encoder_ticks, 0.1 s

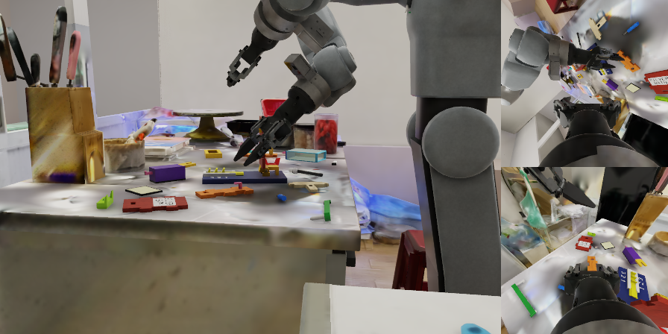R joints -159 -86 81 108 113 13 56, 439 151 78, 63 42 -65, 59 -81 5, 48. L joints 149 0 -91 -121 67 -21 -12, 439 141 261, 46 -78 -43, 46 62 -64, 99. Camera 256 1110 236, 17 -97 -18, -99 -17 0
241,1071,2973,3271,3332,2197,2681,48,3745,2044,1009,672,2812,1812,1913,99

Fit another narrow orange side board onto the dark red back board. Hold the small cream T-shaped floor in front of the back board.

292,1081,2995,3307,3333,2126,2692,49,3745,2044,1009,672,2812,1812,1913,100
